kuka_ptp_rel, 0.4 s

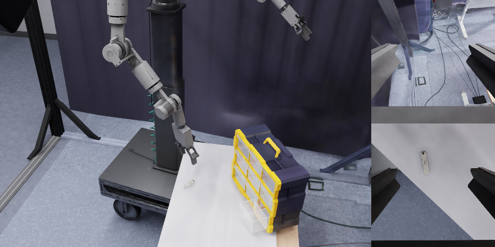R joints 90 -88 -79 -41 33 37 -76, 317 -391 197, 12 17 -98, 84 -54 1, 74. L joints 78 97 -98 -82 12 44 -18, 696 469 531, 75 0 -66, 1 -100 2, 74. Torso joints 381. Base. Camera 839 -1733 1381, -31 77 -56, 93 37 0

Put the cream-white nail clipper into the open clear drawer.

R: PTP_REL {A1 -0.58, A2 0.00, A3 -0.51, A4 0.73, A5 1.16, A6 -0.99, A7 -1.06}
